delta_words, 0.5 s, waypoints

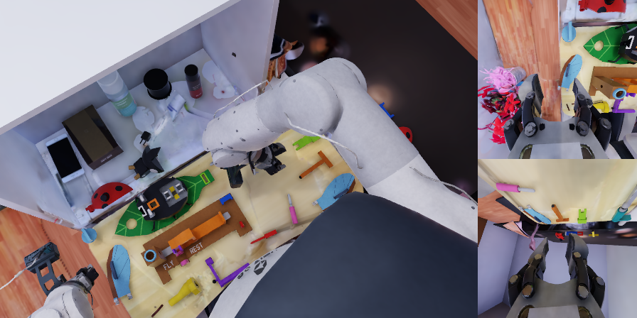R 114 1031 317, 58 81 6, -25 10 96, 34. L -390 1009 15, -24 91 35, 82 0 57, 59. Camera 1150, 0 95 30, 100 0 0

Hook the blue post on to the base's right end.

R right 140 down 17 away 103 tipaway 15 cw 25 tipleft 17 close 1 L right 0 open 1
